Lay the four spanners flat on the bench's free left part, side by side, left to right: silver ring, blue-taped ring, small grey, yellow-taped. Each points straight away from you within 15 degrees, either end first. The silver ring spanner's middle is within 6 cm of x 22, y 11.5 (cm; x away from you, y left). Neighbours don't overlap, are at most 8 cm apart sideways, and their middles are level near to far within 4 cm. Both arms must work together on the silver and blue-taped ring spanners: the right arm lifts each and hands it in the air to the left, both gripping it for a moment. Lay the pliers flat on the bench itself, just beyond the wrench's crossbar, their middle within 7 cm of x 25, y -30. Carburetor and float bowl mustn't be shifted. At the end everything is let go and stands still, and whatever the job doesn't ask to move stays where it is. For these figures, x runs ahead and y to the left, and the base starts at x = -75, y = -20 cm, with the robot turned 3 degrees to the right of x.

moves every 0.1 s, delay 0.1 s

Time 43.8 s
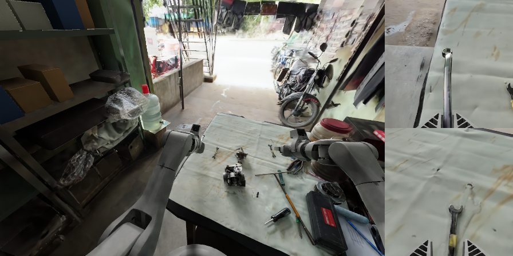C537 R621647393509568573599497490029e595596254 L509647400522569568595500469008e453598272 E500536

R501522509497506502500 L497528506
R499512505 L497521501
R499503503 L497514498e491501500
L498508498e491500501
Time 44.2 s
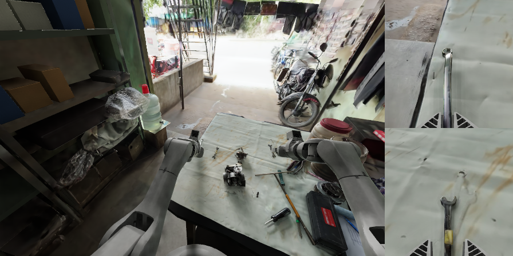C537 R622654395513571570598499482029e590597260 L508656401522570569596499471008e453599271 E500536

L495507500
L496504500
Re506498497 L498503499
Re506498497
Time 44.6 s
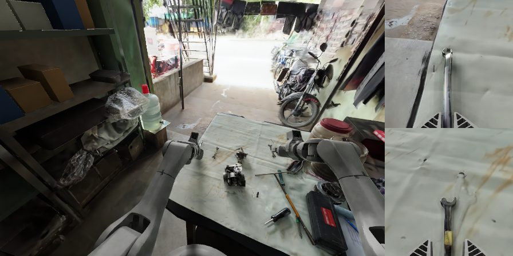C537 R622654396513570570598499482029e590597260 L508659400521570568596499471008e451599271 E500536

hold
R499502499 L500499502
R499502499 L500499502
hold
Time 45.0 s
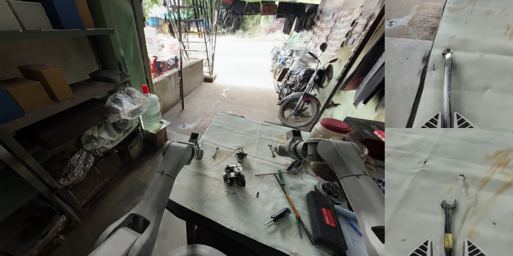C537 R622653396513570570598499482029e591597260 L508659400521570569596499471008e451599270 E500536

hold
hold
hold
hold
